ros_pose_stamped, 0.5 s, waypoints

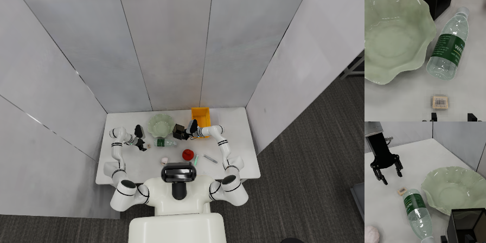R 437 -26 144, 26 65 -71, 92 -39 -2, 30. L 392 263 68, 9 -31 -95, -96 -29 1, 50. Camera -120 -20 1400, 47 -1 -88, -4 -100 -1
right_pose: {position: {x: 0.4372, y: -0.0261, z: 0.1436}, orientation: {x: -0.772, y: -0.509, z: -0.312, w: 0.217}}
right_gripper: {position: 0.0305}
left_pose: {position: {x: 0.3916, y: 0.2625, z: 0.0682}, orientation: {x: 0.793, y: -0.588, z: 0.128, w: 0.099}}
left_gripper: {position: 0.0499}

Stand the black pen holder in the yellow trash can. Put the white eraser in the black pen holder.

right_pose: {position: {x: 0.4487, y: -0.0250, z: 0.1437}, orientation: {x: -0.778, y: -0.515, z: -0.298, w: 0.201}}
right_gripper: {position: 0.0298}
left_pose: {position: {x: 0.4000, y: 0.2741, z: 0.0656}, orientation: {x: 0.796, y: -0.590, z: 0.108, w: 0.078}}
left_gripper: {position: 0.0491}
